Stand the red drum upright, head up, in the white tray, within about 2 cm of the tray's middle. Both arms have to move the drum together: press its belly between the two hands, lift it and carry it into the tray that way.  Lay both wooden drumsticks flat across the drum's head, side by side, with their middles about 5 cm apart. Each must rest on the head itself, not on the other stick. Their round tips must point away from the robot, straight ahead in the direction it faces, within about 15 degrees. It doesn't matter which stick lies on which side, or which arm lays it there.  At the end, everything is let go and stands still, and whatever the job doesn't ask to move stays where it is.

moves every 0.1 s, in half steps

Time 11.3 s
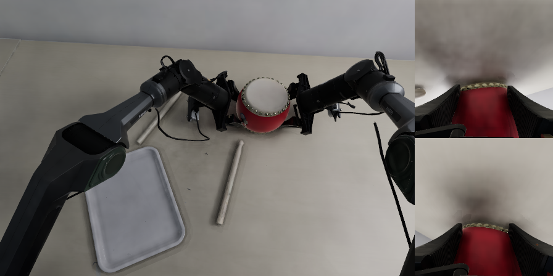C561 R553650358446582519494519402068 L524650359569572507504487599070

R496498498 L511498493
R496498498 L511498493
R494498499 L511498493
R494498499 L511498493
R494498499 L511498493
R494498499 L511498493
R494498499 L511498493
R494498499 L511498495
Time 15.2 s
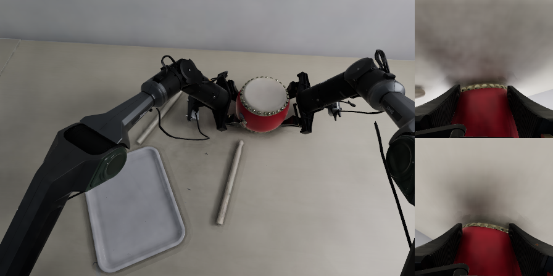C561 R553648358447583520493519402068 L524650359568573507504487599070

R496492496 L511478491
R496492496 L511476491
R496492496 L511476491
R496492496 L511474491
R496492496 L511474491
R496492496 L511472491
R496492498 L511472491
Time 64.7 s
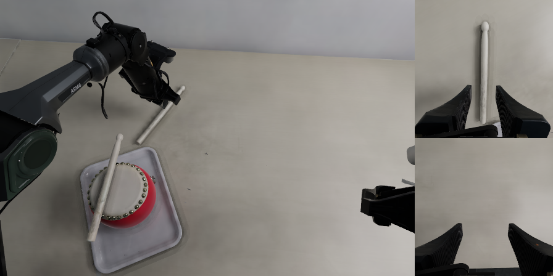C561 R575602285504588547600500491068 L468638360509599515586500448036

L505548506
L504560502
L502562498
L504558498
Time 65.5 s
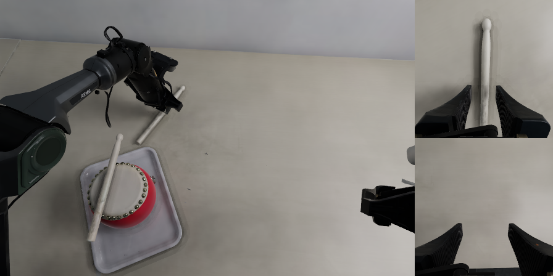C561 R575602285504588547600500491068 L469647361509598516586500449036

L501540494
L501538494
L501538494
L501536494
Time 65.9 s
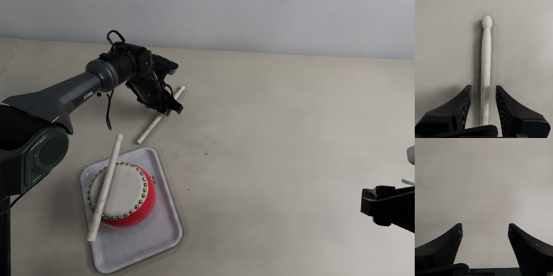C561 R575602285504588547600500491068 L469649361509598516586500449036

L501532494
L501528492
L501524492
L501524492
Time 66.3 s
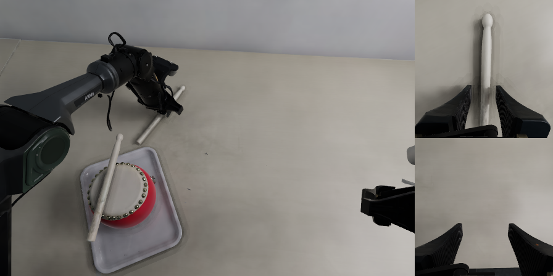C561 R575602285504588547600500491068 L469650361509598516586500449036

L501522492
L501522492
L501522492
L499522494
L499522494
L499518494
L501514494
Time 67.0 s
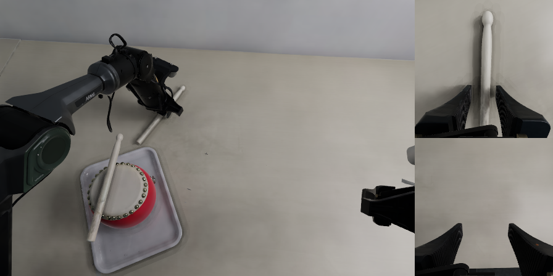C561 R575602285504588547600500491068 L468651361509598515586500449036

L502514496
L500514496
L500514496
L502514496
L502514496
L500514496
L500514496
L502512496
L502514496
L501518492500500500500
L501522490
L501524492
L504516496
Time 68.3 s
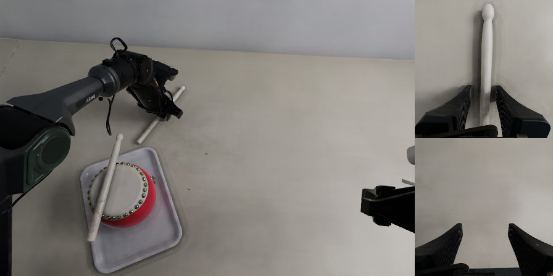C561 R575602285504588547600500491068 L468653360509598515586500449036

L504512496
L503512494
L503512494
L503512494
L503512494
L503512494
L503512494
L503512494
L503512494
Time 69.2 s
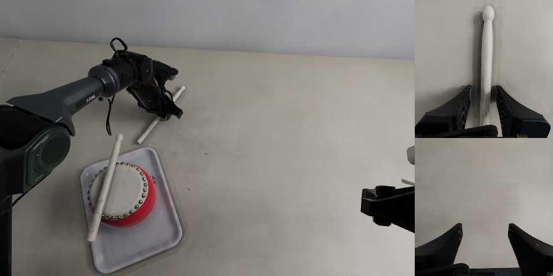C561 R575602285504588547600500491068 L468653361509598516586500449036

L503512494
L503512494
L503510494
L503510494
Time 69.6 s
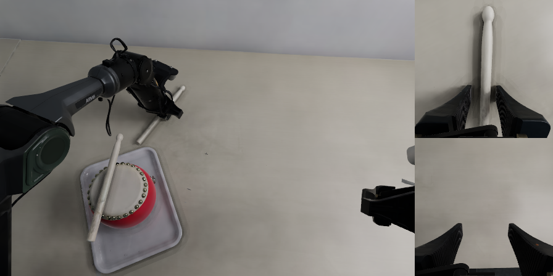C561 R575602285504588547600500491068 L468653361509598516586500449036

L501510494498500500465
L501510494498500500465
L501510494496500500479
L501512492496500500488
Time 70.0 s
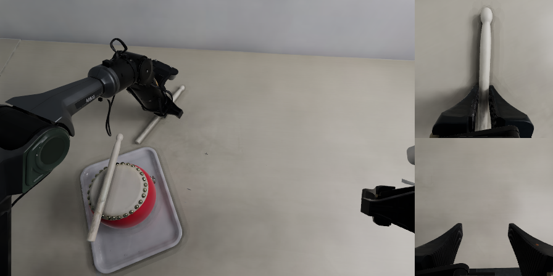C561 R575602285504588547600500491068 L468653361509598517586501449013

L501512492496500500488
L501512492496500500488
L501502492
L501496492
L501472492
L501448490
L501410492
L502378500
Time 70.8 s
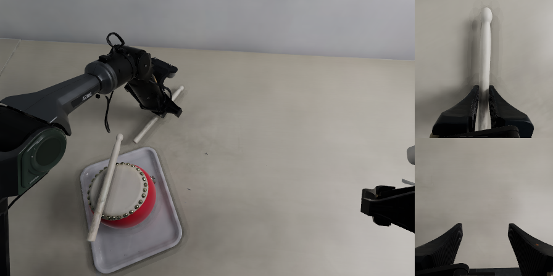C561 R575602285504588547600500491068 L468648359509599513586499449013

L502366504510500497490
L500368504517498494490
L498410504515498494490
L496450502510498497490
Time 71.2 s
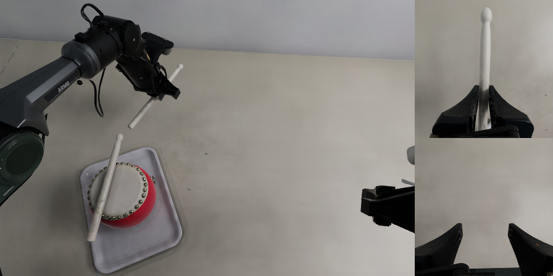C561 R575602285504588547600500491068 L469630360512597520586500449013

L496482498
L496492500
L496488502
L496488504
L496488504
L496486504
L496488504
L496488504
L496488504
L496486504
L496488504
L500454498510486497490
